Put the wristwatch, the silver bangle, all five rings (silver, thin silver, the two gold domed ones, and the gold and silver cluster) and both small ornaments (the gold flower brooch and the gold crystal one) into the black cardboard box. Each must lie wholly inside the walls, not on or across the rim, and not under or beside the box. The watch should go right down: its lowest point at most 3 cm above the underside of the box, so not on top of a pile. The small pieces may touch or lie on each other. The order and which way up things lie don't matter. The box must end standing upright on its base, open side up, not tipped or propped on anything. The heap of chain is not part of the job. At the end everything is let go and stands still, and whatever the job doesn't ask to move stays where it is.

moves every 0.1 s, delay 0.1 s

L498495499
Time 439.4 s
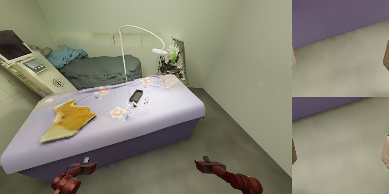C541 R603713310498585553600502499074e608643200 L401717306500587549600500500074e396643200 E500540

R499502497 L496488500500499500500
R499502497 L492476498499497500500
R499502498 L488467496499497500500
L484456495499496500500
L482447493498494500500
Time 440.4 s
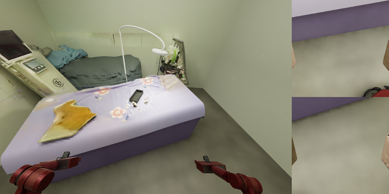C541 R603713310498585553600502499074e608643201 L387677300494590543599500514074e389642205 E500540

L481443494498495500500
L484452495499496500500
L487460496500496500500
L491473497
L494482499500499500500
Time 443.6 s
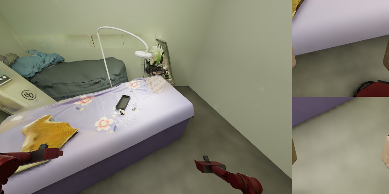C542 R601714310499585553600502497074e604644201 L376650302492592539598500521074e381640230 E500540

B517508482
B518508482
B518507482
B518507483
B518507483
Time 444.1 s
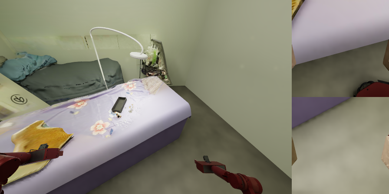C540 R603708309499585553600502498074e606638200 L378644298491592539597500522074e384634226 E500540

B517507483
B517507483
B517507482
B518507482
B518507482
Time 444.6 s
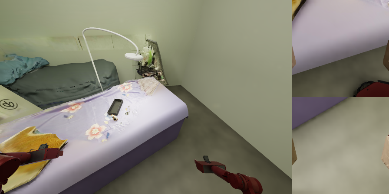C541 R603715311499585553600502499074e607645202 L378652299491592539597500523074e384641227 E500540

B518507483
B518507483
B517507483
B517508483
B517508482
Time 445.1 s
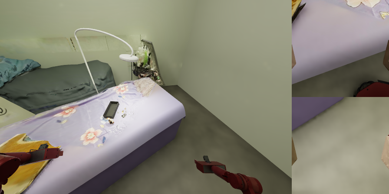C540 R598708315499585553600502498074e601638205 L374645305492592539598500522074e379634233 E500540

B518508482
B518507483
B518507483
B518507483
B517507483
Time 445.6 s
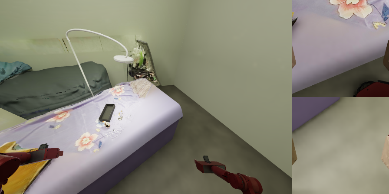C540 R600707317499585553600502499074e604637208 L375643305491592539597500523074e381633233 E500540

B517507482
B517507482
B517507482
B518507483
B518507483
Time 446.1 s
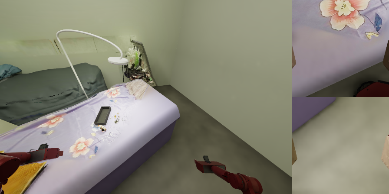C541 R602713309499585553600502498074e605643200 L377649300492592539598500522074e382639228 E500540

B518507483
B518507483
B517507482
B517507482
B517507482
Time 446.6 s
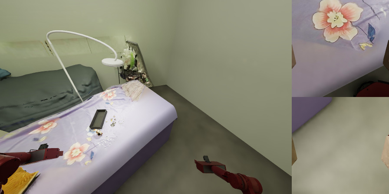C540 R602709313498585553600502499074e606639204 L377646300491592539597500523074e383635228 E500540

B518507483
B518507483
B518506483
B518506482
B518506482
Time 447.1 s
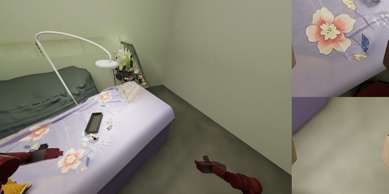C540 R601710314499585553600502499074e605640205 L376646302491592539597500523074e382636230 E500540

B518506482
B518506483
B518506483
B518506483
B518506482
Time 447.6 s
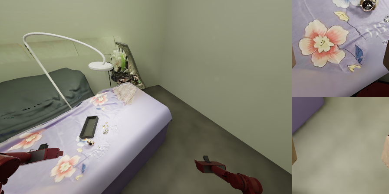C541 R600710313499585553600502498074e604640204 L376646302491592539597500522074e381636230 E500540

B518506482
B518506483
B518506483
B518506483
B518506483
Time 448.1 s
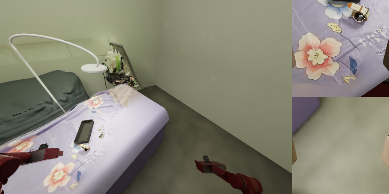C540 R603710314499585553600502499074e607640205 L378647302491592539597500523074e384636230 E500540

B518506482
B518506482
B518506482
B518506482
B519506483
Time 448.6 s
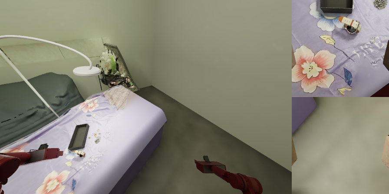C541 R600708310499585553600502499074e604638200 L375645298491592539597500522074e381634226 E500540

B519506483
B519506483
B518506483
B518506482
B518506482
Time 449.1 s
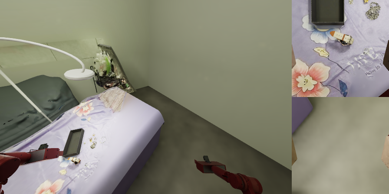C540 R602707313499585553600502499074e606637204 L377644302491592539597500522074e383633230 E500540

B518506482
B518506483
B518506483
B518506483
B518506483
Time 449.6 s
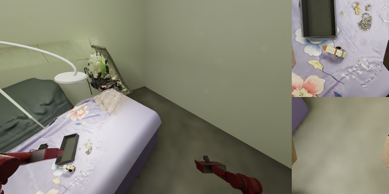C540 R599706311499585553600502498074e602636202 L374643302492592539598500522074e379632230 E500540

B518506482
B518506482
B518506483
B518506483
B513505488
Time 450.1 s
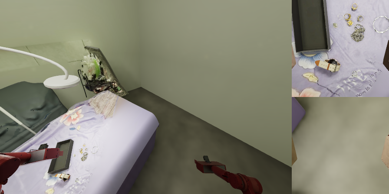C540 R602708312499585553600502498074e604638203 L377645303492592539598500522074e382634230 E500540

B509503492
hold
hold
hold
hold
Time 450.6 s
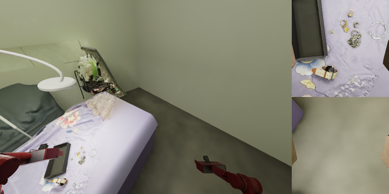C541 R600710310499585553600502498074e603640201 L375647299491592539597500522074e380636227 E502542

hold
E838579
E838579
E795536
E724505
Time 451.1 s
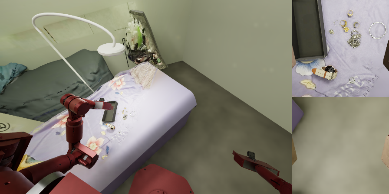C553 R624703273517585550593502463074e589633169 L410640341506592540599500487074e390629272 E527555

E653501
E581500
E522500
hold
hold
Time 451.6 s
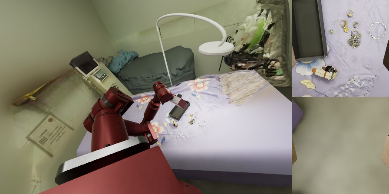C539 R617709175548585523540502408074e519639127 L515645376532592524560500420074e452635341 E568556

L498504500499495501468
L496508500497491501468
L490518499493482502489
L485526499490473503500
L481533498488464503500
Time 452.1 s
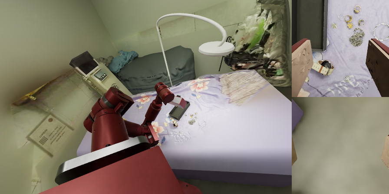C539 R617709175548585523539502408074e519639127 L512650376525594524576496435043e453636337 E568556

L478539498486458504500
L477541497485458505500
L477540496485458504500
L481534497487463503500e514501483
L484529498489469503500
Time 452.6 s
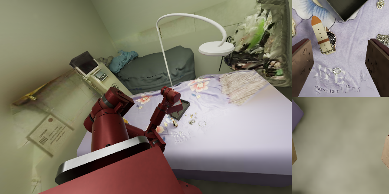C539 R617709175548585523539502408074e519639127 L500671374504600508600496508042e458638325 E568556

L490519499493479502500
L494512499496488501500
L498506500498495500500
hold
hold
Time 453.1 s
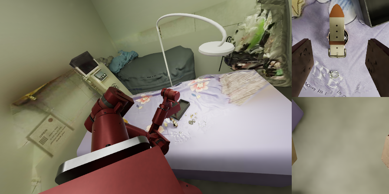C539 R617709175548585523539502408074e519639127 L496679374500600499593500536042e461639322 E568556

hold
L500506499498499500500
L499513498496499499500
L499518498495499498500
L499521498495499497500
L499519499497499498500
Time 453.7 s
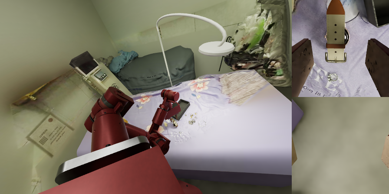C539 R617709175548585523539502408074e519639127 L496684373502600494593500538042e460639322 E568556

L500516499
L501513499
L500512499
L500506499500500500460e493501501
L500501499500500500460e494500502
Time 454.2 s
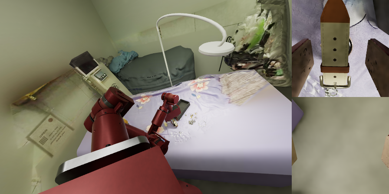C539 R617709175548585523539502408074e519639127 L496692373503600492592500538029e458639321 E568556

L499500500500501500483
L500501500500500500485
L500500500500500500485
L500500500500500500485
L500493501
L500486501
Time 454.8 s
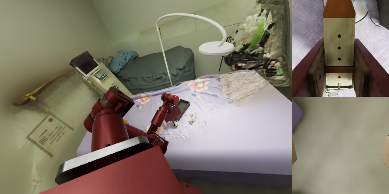C539 R617709175548585523539502408074e519639127 L495692372503600492592500538016e457639321 E568556

L500475501502500498490
L500465500503500497490
L500471500502500497490
L501481500502500498490
L500491500
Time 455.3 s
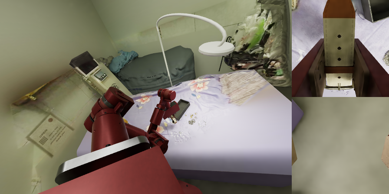C539 R617709175548585523539502408074e519639127 L495678373507600495592496538016e459639322 E568556

L500498500
hold
hold
L501500504500504500490
L503500507501508499490
L506499516503518499490
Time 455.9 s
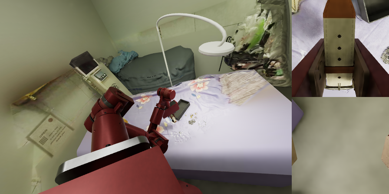C539 R617709175548585523539502408074e519639127 L496677374507600496594495535016e459639325 E568556

L508500523504526499490
L510500532504534498490
L512500537505540498490
L511501534506540498490
L510503529506540497490
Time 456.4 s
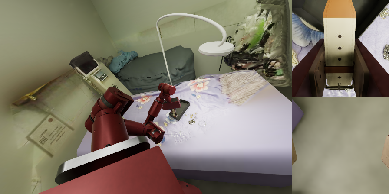C539 R617709175548585523539502408074e519639127 L501677388509600498596491474016e454636339 E568556

L508511524504527498490
L506518520502513500490
L504522512501507500490
L502523506501505499490
L502518502
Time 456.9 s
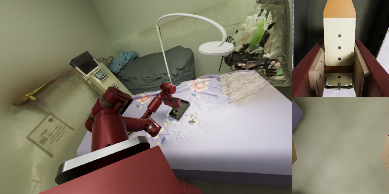C539 R617709175548585523539502408074e519639127 L505685399512599500580491440016e450633349 E568556

L501513500
L501507500500500500516
L500502500500500500516
L500500499500500500506
hold
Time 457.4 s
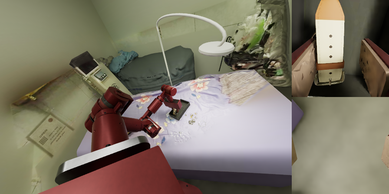C539 R616709169548585522539502408074e518639122 L505689394512599500579490439032e449633343 E568556

hold
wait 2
L499494500
L499488500
L497476498
L496465495499500501500
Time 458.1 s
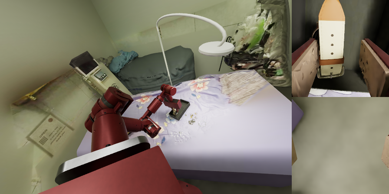C539 R617709175548585523539502408074e519639127 L504686398512599500579491439032e449633348 E568556

L496473482499499501504
L497484469
L496494454499500501500
L496499447498500501500
L496501444498499501500
